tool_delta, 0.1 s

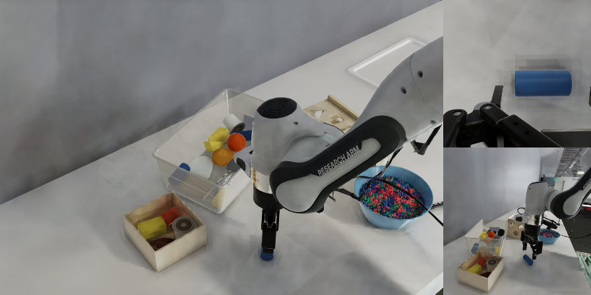R 103 944 820, 1 100 0, -12 0 -99, 80. Camera 993, 0 65 76, 100 0 0

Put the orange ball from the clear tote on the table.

R496491427500499508499
